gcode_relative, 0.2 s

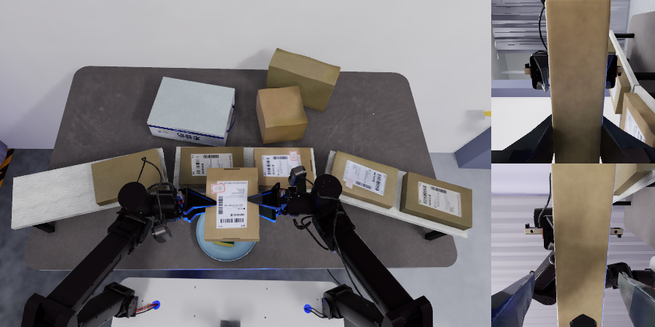R 228 -47 284, -2 100 -3, 0 -3 -100, 73. L 227 50 281, 1 -100 3, 0 -3 -100, 31. Camera -13 0 1041, 42 -4 -91, 0 -100 4

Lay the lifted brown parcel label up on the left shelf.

T1 G91 G1 X-0.2 Y-20.9 Z1.0 A0.0 B0.0 C-3.9 S73.3
T2 G91 G1 X9.4 Y11.6 Z-0.3 A0.1 B0.0 C2.7 S19.9
